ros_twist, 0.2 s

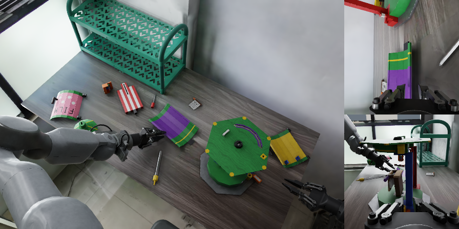R 523 -118 129, 6 97 -24, 100 -7 0, 19. L 488 374 27, 76 -42 -50, -50 10 -86, 27. Camera 62 53 1073, 43 28 -86, 54 -84 0

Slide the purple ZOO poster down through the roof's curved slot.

right_twist: {linear: {x: 0.000, y: 0.000, z: 0.000}, angular: {x: 0.00, y: 0.00, z: 0.00}}
right_gripper: {position: 0.020}
left_twist: {linear: {x: 0.025, y: -0.012, z: -0.019}, angular: {x: 0.00, y: 0.00, z: 0.00}}
left_gripper: {position: 0.026}
